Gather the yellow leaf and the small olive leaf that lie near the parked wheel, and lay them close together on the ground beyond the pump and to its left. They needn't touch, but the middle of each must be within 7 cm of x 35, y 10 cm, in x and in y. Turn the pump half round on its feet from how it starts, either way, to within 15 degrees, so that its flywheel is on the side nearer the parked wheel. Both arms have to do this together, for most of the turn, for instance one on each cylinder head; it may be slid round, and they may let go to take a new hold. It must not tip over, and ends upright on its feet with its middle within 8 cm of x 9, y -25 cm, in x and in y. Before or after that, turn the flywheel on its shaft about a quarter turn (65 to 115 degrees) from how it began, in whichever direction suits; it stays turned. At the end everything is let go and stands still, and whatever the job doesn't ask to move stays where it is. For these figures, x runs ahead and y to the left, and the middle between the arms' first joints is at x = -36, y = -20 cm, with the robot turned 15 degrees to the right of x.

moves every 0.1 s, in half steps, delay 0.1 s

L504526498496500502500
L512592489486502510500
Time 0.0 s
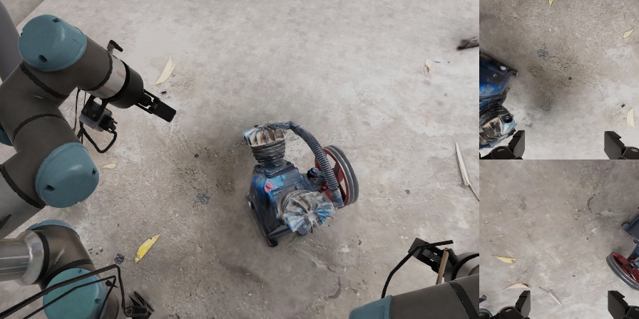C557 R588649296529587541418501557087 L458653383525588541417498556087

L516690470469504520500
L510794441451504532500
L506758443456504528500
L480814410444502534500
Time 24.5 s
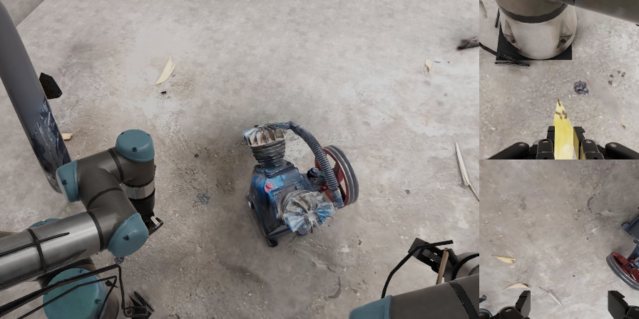C557 R588649296529587541418501557087 L437732343486597478417500556024

L502492504
L502494501
L502496501
hold
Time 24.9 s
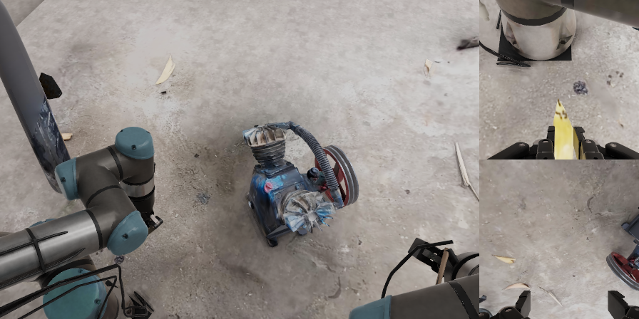C557 R588649296529587541418501557087 L438731343486597478417500556024

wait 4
L504496508
L516488523500502500490
L530478548502504501490
L549468580502506501490
L567462618503510500490
L580462654501512498490
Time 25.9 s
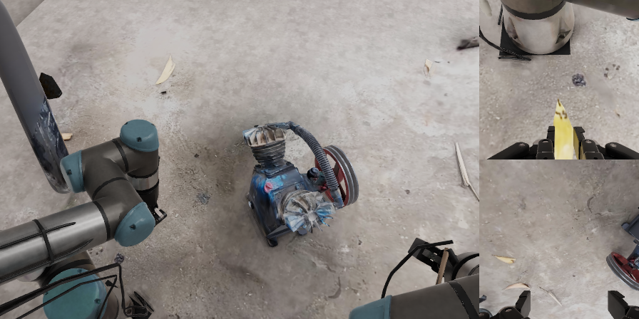C557 R588649296529587541418501557087 L441728348485597479418500558024

L591468691501514498490
L594484725501516498490
L592504752500518500490
L566512702500514500490
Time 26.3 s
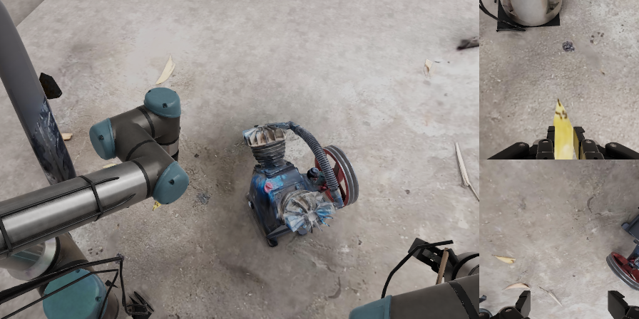C557 R588649296529587541418501557087 L450724366485597480421500561024

L556534716500514500490
L544558726500514500490
L533582748500516500490
L522572699499512502490
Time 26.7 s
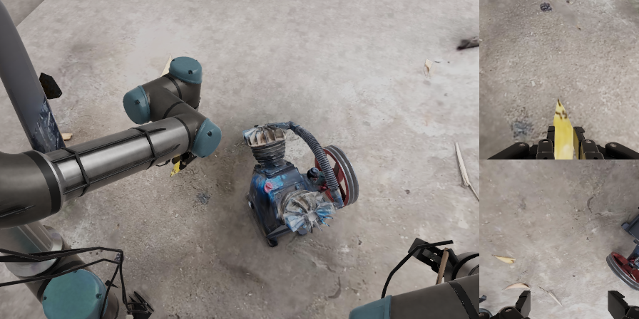C557 R588649296529587541418501557087 L460727396484597482426500567024

L510590702499512502490
L497602696499512502490
L485614695499512502490
L476618684499512502490
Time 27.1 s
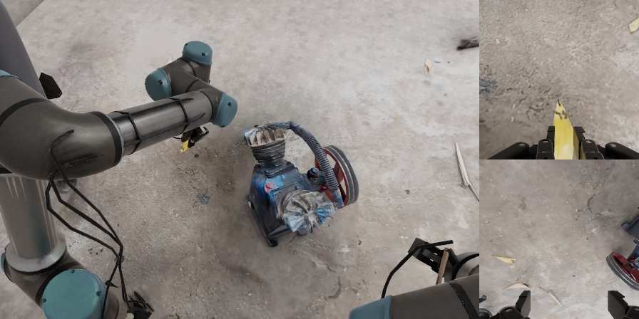C557 R588649296529587541418501557087 L462737422482597482429500571024

L472608654499510502490
L476586615499508502490
L480560574
L487536542
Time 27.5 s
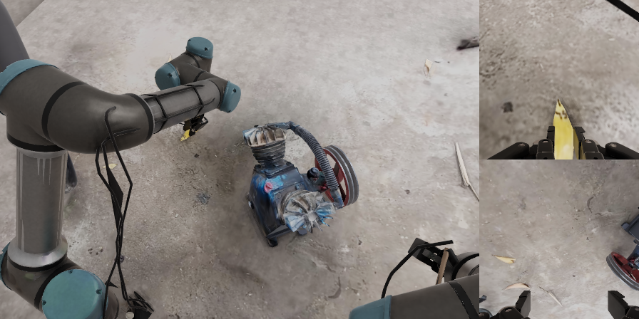C557 R588649296529587541418501557087 L459749441481597483433500574024

L492520521
L496512509
L497508505
L496506502
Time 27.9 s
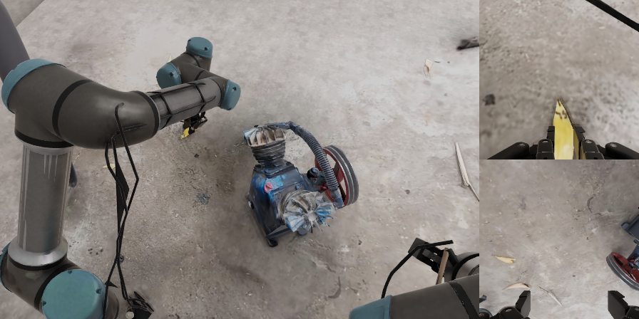C557 R588649296529587541418501557087 L458752445481597483433500574024

L497504500
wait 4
L498502499500500500522
L500502500500500500522
L500502500500500500522
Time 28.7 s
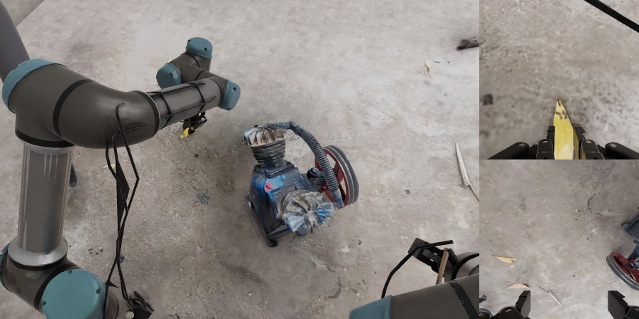C557 R588649296529587541418501557087 L458752445481597483433500575024

L500500500500500500522
L500500500500500500520
L500500500500500500505
hold
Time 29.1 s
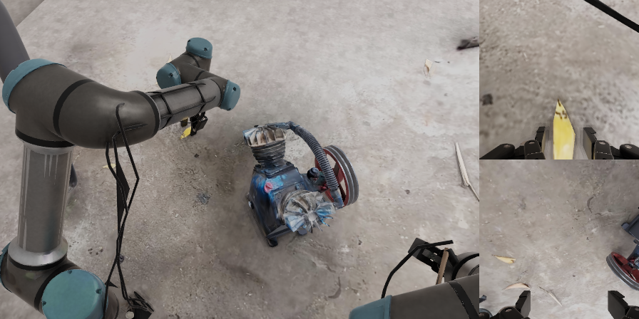C557 R588649296529587541418501557087 L458752445481597483433500575046

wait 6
L503472502
L508446506
L514404512
L520368517
L520368517
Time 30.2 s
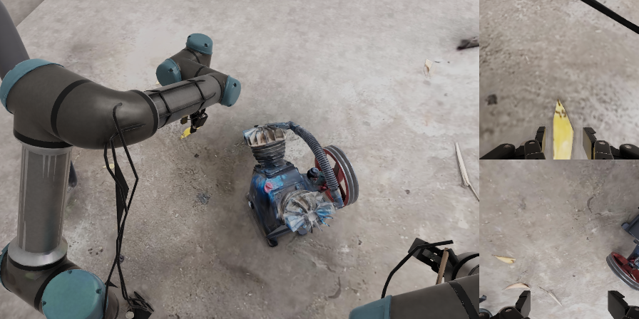C557 R588649296529587541418501557087 L459747446480596483433500575046

L518374515
L515408510
L510440507
L507464505
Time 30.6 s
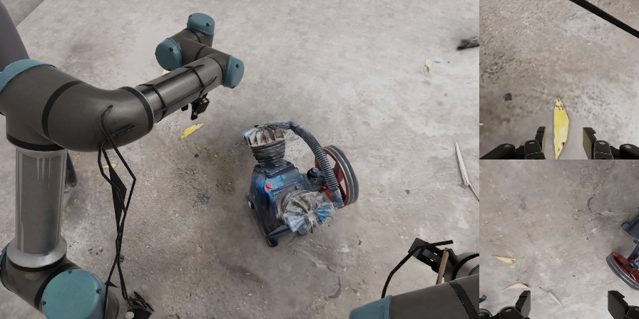C557 R588649296529587541418501557087 L460734447480596483433500575046

L503480502
L502488501
L502492501
L502494501
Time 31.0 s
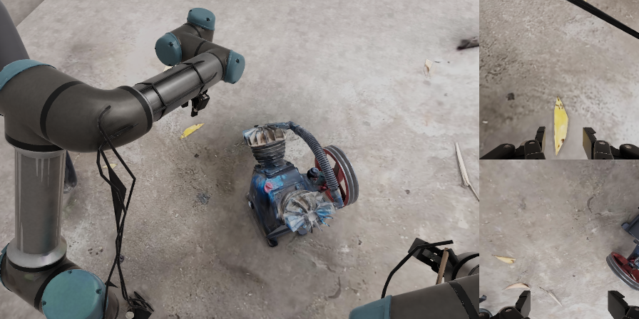C557 R588649296529587541418501557087 L461731448480596483433500575046

L502494501
L502494501
L502494501
L503496500
L503496500
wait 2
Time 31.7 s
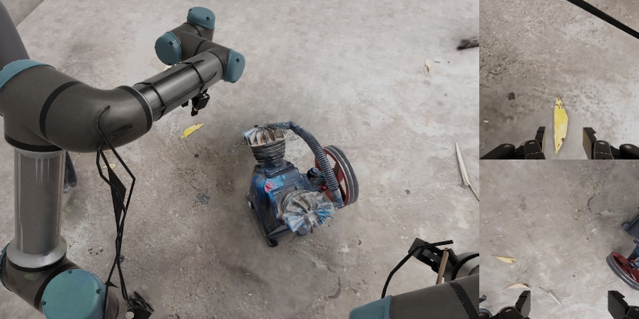C557 R588649296529587541418501557087 L461730448480597483433500575046

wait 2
L491504496499502502500
L465514483499510504500
L425528464498520510500
L379544439496530517500
L337558412494542523500
L301566387490550528500
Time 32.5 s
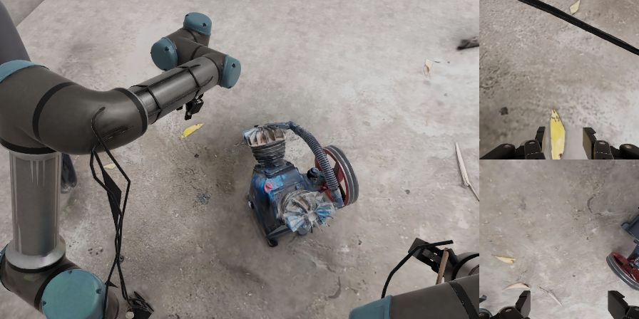C557 R588649296529587541418501557087 L456732445477596483437499578046

L280570365488556531500
L324554389490544525500
L321552379487544525500
L324548374486544524500
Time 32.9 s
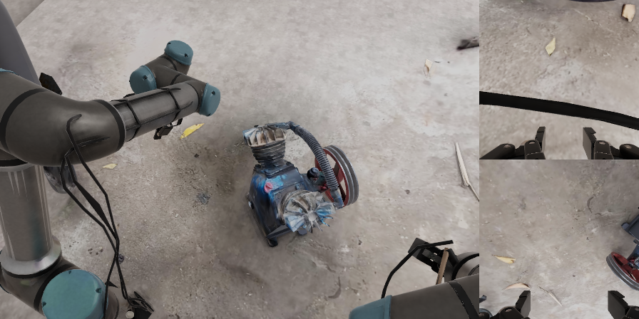C557 R588649296529587541418501557087 L433739432463592486455495589046

L325544370483544525500
L339538375484540523500
L373530399486532520500
L415520430491520513500
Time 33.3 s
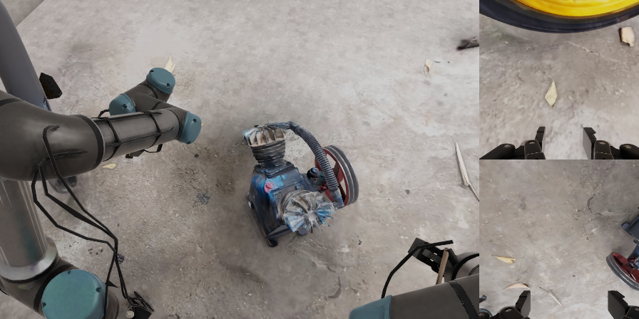C557 R588649296529587541418501557087 L413745417452587489472497596046

L448512459494512508500
L472506478497506505500
L485504490
L492502494
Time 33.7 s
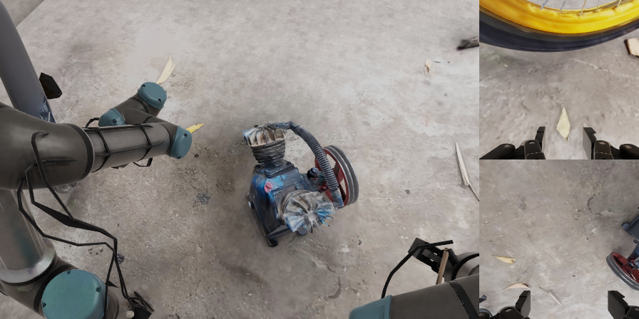C557 R588649296529587541418501557087 L403747409447584490480500598046

L495502497
L497502498
L497502498
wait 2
L494506498500500500492
L491508499500500500492
L488512499500500500492
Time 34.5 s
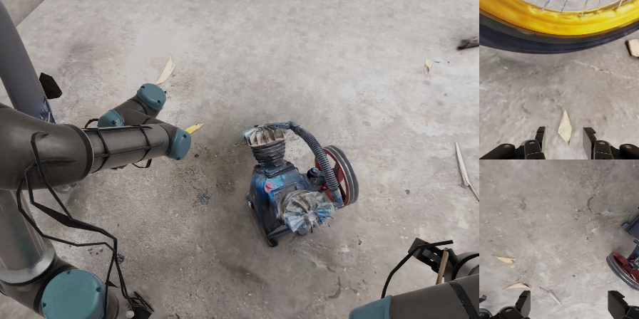C557 R588649296529587541418501557087 L402747409446584490481500598046

L487514501
L487514501500500500489
L490512500500500500493
L490512500498500499493
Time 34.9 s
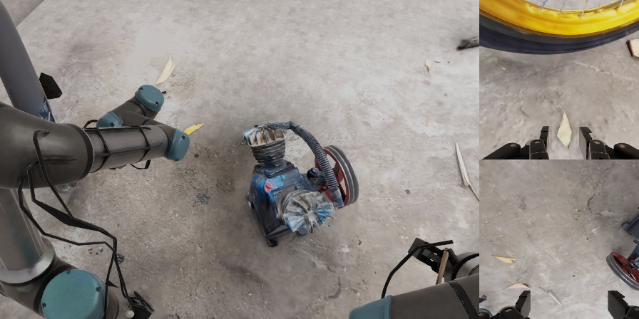C557 R588649296529587541418501557087 L400749409446584490481500598037

L490510500498500499493
L490510500
L493510500
L494508501
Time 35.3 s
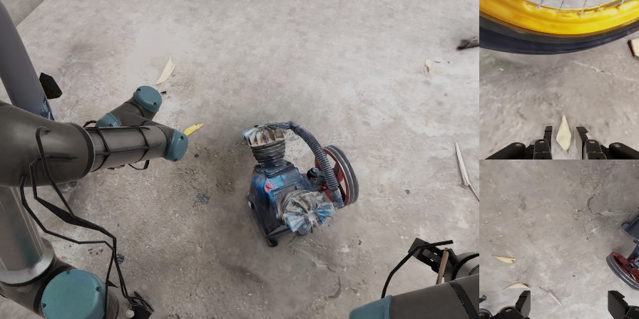C557 R588649296529587541418501557087 L399750409447584490481500598030

L496508499
L496508499
L496508499
L496508499
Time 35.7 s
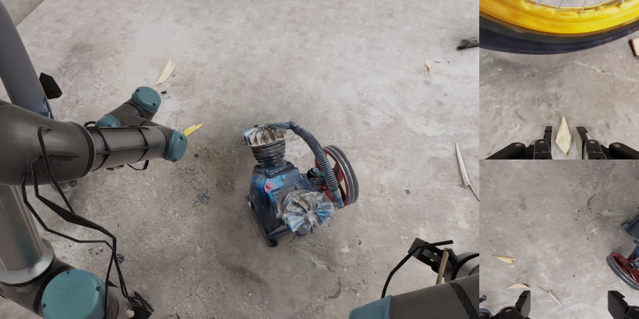C557 R588649296529587541418501557087 L398751409447584489481500598030

L496508499
L497508500
L497508500
L497508500
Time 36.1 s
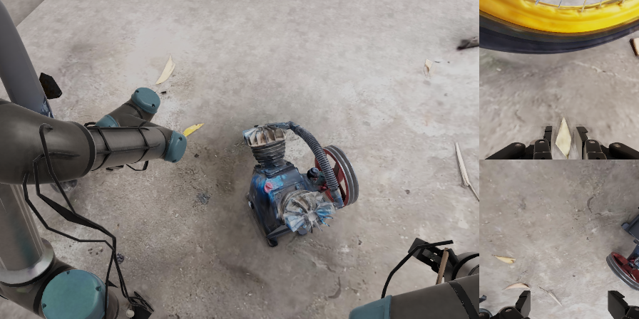C557 R588649296529587541418501557087 L398751409447584489481500598030

L498508499
L497508498
L498508499
L498506499
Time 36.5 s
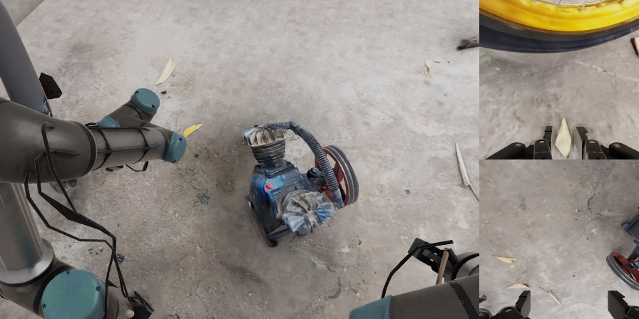C557 R588649296529587541418501557087 L397752409447584489481500598030

L500504500
hold
hold
hold
hold
L500502500
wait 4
L500500500
L500498500
hold
hold
L500498500500500500470
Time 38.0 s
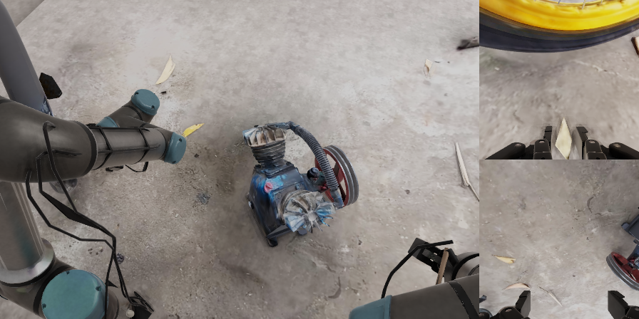C557 R588649296529587541418501557087 L397753409447584489481500598030

L500498500500500500470
L500498500500500500470
hold
L502498501500500500479
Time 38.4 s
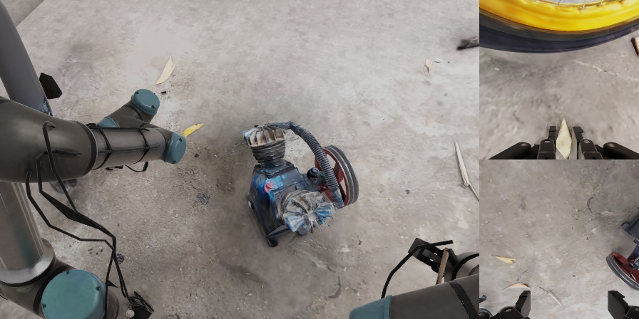C557 R588649296529587541418501557087 L397753409446584489481500598021

L502498501500500500483
L500498500500500500483
L502498501500500500483
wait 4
L509482501
L515464503
L528434505
L539410508
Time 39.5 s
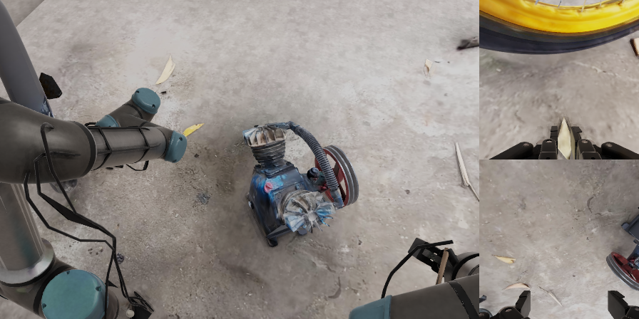C557 R588649296529587541418501557087 L398752409446584489481501598018

L545394509
L549386510
L543398508
L537412506
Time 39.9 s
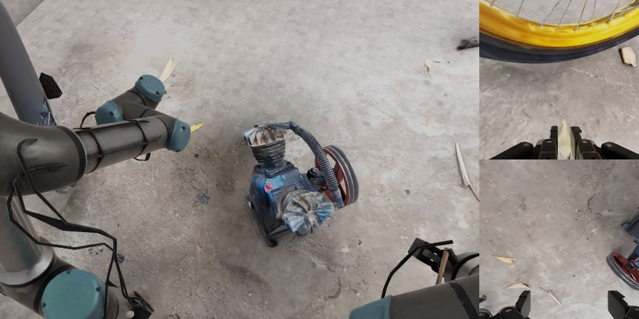C557 R588649296529587541418501557087 L403739410446584489481501598018

L527440504
L516462501
L509480501
L504490501
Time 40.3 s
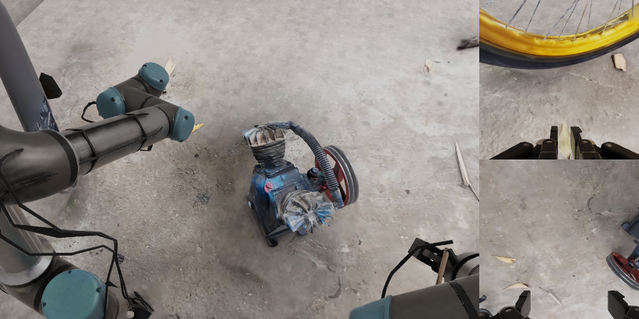C557 R588649296529587541418501557087 L406731411446584489481500598018

L503494500
hold
hold
L511502515
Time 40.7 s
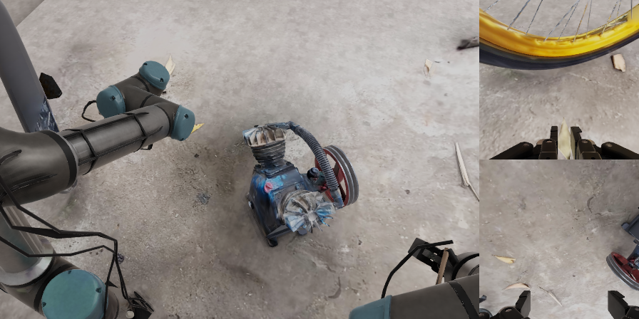C557 R588649296529587541418501557087 L407730411446584489481500598018

L540510555501506498490
L582526609500514500490
L628548666500522500490
L670574707500530500490
L642566670500526500490
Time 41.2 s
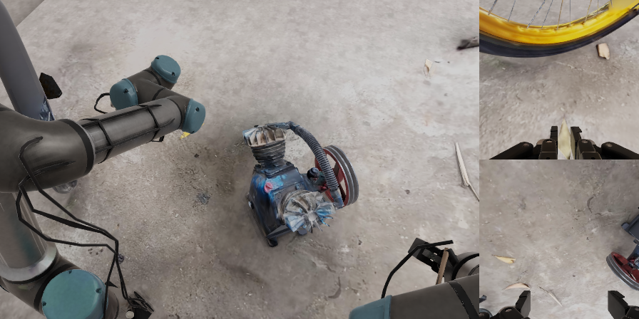C557 R588649296529587541418501557087 L415732422446584492485500599018

L657584676500528500490
L661598667500528500490
L659604656500528500490
L634594626500522500490
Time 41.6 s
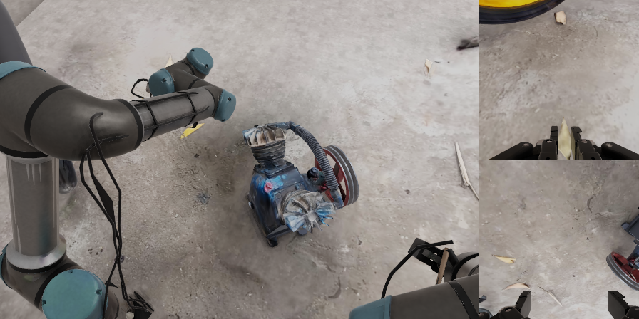C557 R588649296529587541418501557087 L435742444446584498497500600018

L594568585500516500490
L558544550500510500490
L529526525
L514514512
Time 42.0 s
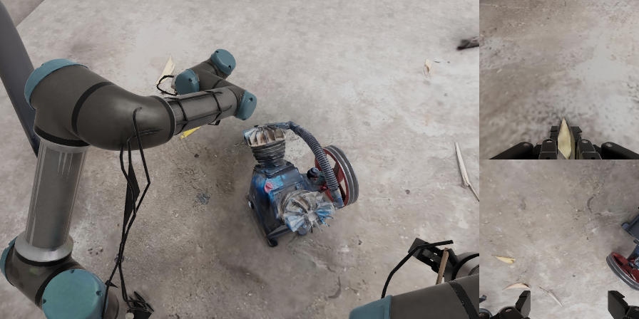C557 R588649296529587541418501557087 L448750456446584502505500600018

L505508506
L502504504
L500504503
hold
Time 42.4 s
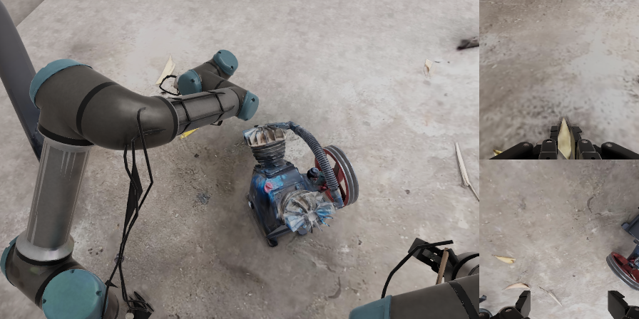C557 R588649296529587541418501557087 L449751457446584503506500600018

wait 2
L500502500500500500528
L500502500500500500528
L500502500500500500528
L498502499500500500528
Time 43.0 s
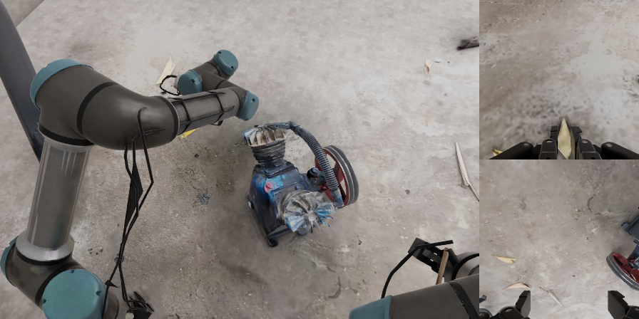C557 R588649296529587541418501557087 L449752457446584503506500600018

L498502499500500500524
L498502499500500500510
hold
hold
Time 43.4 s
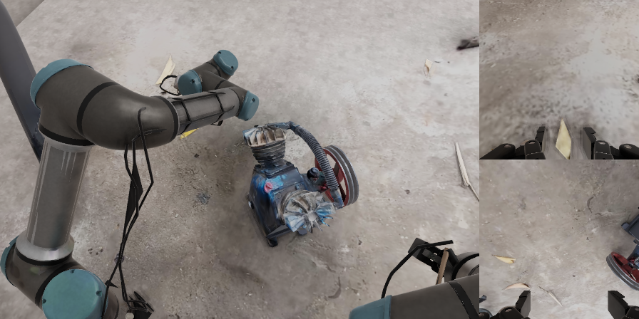C557 R588649296529587541418501557087 L449752457446584503506500600045

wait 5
L507480500
L514464500
L530432499
L543406501
L550390498
L553382498
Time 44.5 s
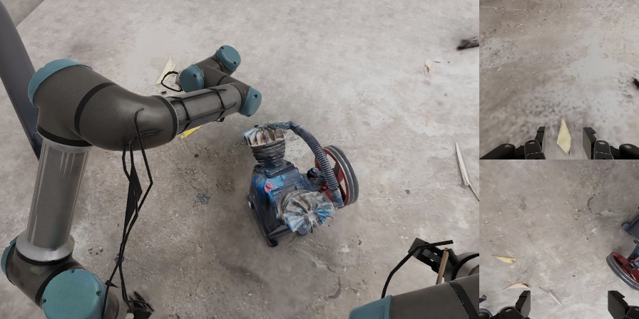C557 R588649296529587541418501557087 L451746457446584503506500600045

L547394499
L541408497
L530436499
L520458499
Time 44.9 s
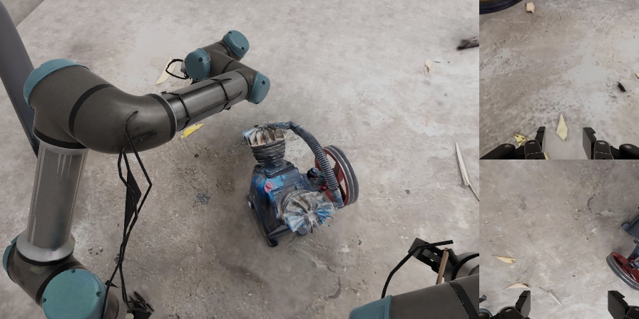C557 R588649296529587541418501557087 L457734457446584503506500600045

L512476501
L507486500
L504490501
L503494500
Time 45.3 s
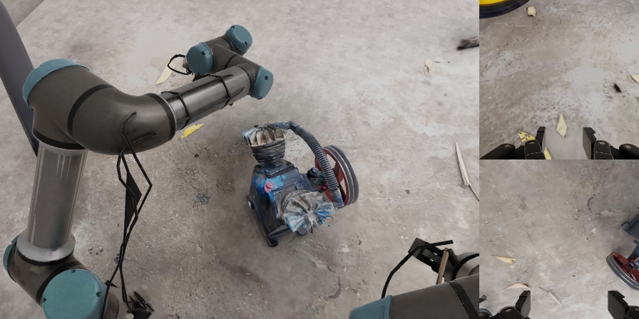C557 R588649296529587541418501557087 L458730457446584503506500600045

L503496500
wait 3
L504500498498500499500
L514506490491504496500
L532516479480508493500
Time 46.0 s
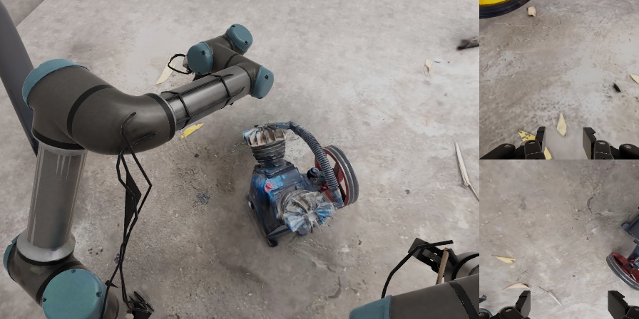C557 R588649296529587541418501557087 L459729456446584503506500600045

L552526464466516486500
L575538445452522481500
L598544430439528472500
L620546413429534465500
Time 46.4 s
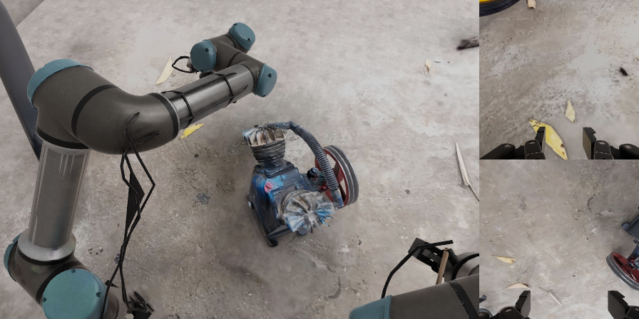C557 R588649296529587541418501557087 L464732453450587495511512599045

L640544398421538456500
L658536386415542447500
L673526375412542438500
L687512370410542430500
